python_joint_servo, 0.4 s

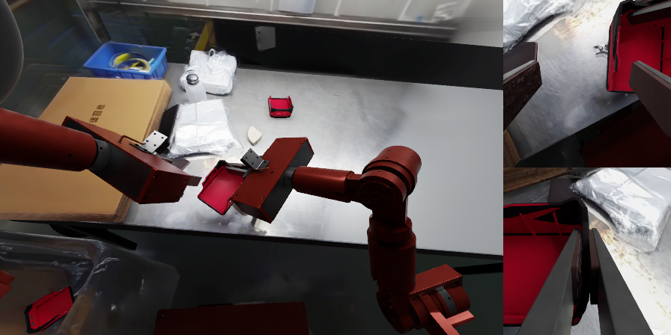R joints 150 -97 -105 -79 35 89 -21, 523 -14 113, 49 62 -61, 80 -59 4, 4. L joints -154 -96 144 -98 -41 107 -43, 488 87 160, 37 -29 -88, -55 -83 4, 70. Camera 281 -31 512, 52 -6 -85, -5 -100 5
right.servo_j([2.623, -1.691, -1.836, -1.378, 0.619, 1.559, -0.361])
right.gripper.move(0.004)
left.servo_j([-2.680, -1.683, 2.511, -1.709, -0.716, 1.875, -0.744])
left.gripper.move(0.070)

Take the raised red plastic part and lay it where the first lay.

right.gripper.move(0.000)
left.servo_j([-2.688, -1.737, 2.613, -1.663, -0.668, 1.803, -0.744])
left.gripper.move(0.069)
